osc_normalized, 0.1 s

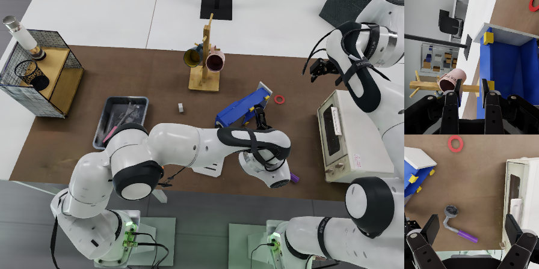R 534 -420 319, 2 4 -100, -9 -100 -4, 87. L 479 -199 182, 97 12 -23, -20 -23 -95, 30. Camera -40 12 1045, 41 1 -91, 6 -100 1

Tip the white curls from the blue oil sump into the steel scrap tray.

[0.000, 0.000, 0.000, 0.000, 0.000, 0.000, -0.99, -0.004, -0.030, -0.021, 0.035, -0.030, -0.007, 0.31]
